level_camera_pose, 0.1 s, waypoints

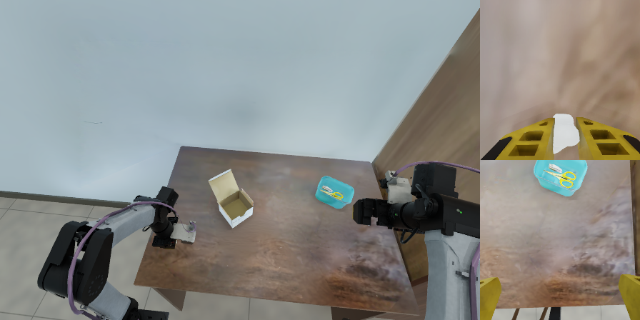R 382 567 287, 4 89 45, 99 2 -11, 94. L -219 851 319, 13 99 -3, -5 -2 -100, 16. Camera 864, 2 77 64, 100 -3 0
R595642322504589545599502489094 L445713330513599497495498400016

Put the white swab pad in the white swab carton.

L445710330513599497495498400011
